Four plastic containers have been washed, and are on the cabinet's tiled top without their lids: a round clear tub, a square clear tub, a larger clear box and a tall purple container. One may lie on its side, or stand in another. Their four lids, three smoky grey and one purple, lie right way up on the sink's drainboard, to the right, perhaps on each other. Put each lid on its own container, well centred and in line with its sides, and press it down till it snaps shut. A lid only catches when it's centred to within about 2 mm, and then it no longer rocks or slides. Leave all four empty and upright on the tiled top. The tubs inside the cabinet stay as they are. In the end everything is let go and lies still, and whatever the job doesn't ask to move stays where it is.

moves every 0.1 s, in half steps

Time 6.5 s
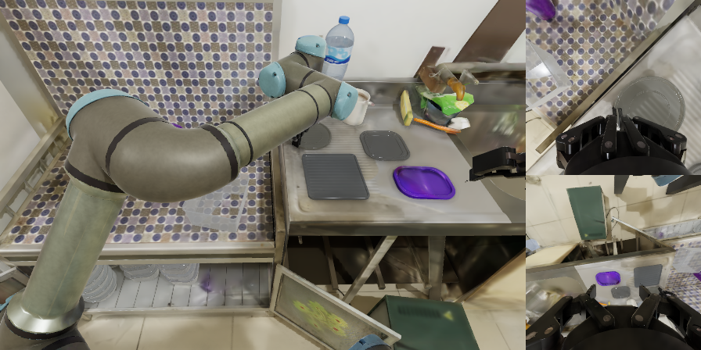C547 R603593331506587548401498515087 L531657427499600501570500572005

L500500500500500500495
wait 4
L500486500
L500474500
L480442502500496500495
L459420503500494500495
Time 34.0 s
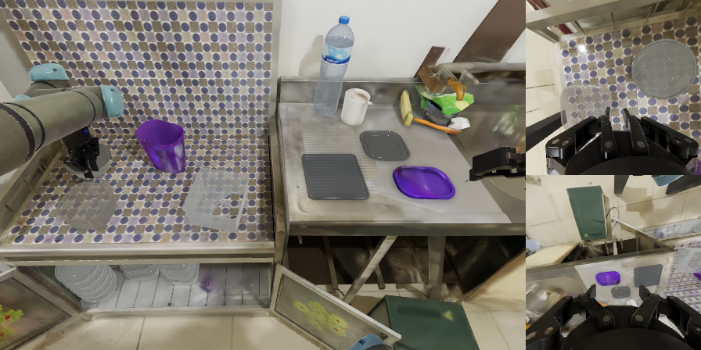C547 R603593331506587548401498515087 L369671403498599486510514599029

L517494472
L507498489
L502500496
hold
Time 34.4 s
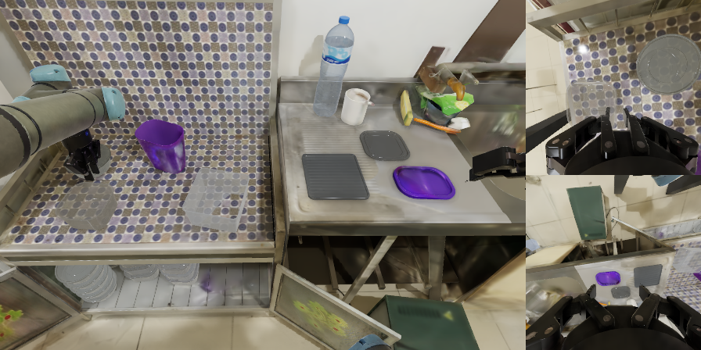C547 R603593331506587548401498515087 L370670401498599486511514598029

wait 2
L498516498
L498532498498498500500
L499554494
L499562494
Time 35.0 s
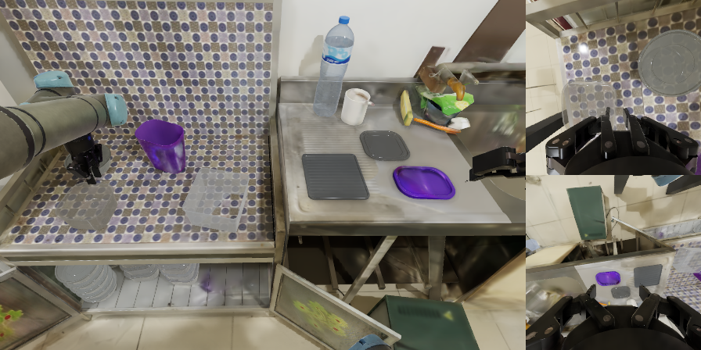C547 R603593331506587548401498515087 L370676401498599486510515598029

L499556494
L498542496
L498526496
L500518496
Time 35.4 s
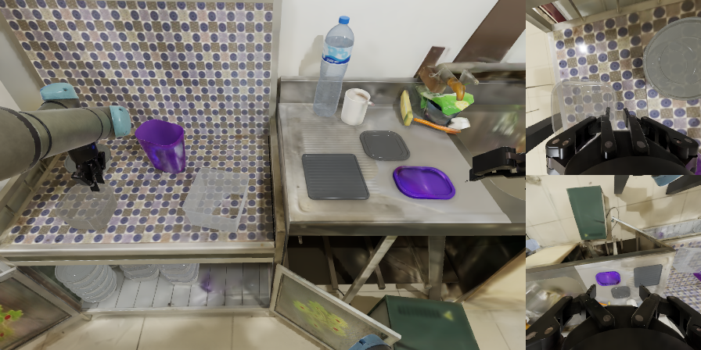C547 R603593331506587548401498515087 L370682400498599486510515598029

L500510498
L500506498
L500504498
L500504498
hold
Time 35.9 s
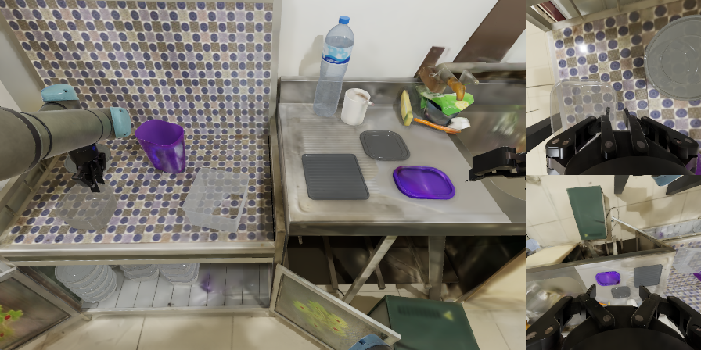C547 R603593331506587548401498515087 L370683400498599485510515598029

hold
L500502500500500500470
L500500500500500500470
L500500500500500500470
